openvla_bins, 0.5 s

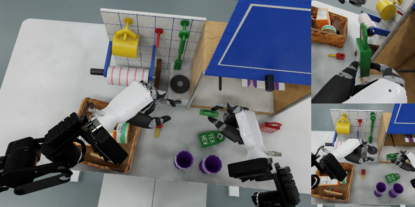R 148 26 630, -84 -34 43, 34 -94 -8, 15, tips -3 145 196, -4 165 211, -20 118 166, -41 124 160, -62 131 156. L 36 20 559, 92 22 34, 31 -92 -24, 26, tips 13 120 201, 14 166 216, 27 115 170, 49 119 164, 70 124 158. Camera 757, 1 -32 -95

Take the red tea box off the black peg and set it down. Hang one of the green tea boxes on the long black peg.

146 120 160 83 89 133 0 128 128 128 128 128 128 128 128 128 128 128 128 128 128 128 104 133 135 158 107 189 91 128 128 128 128 129 128 128 128 128 128 128 128 128 128 128
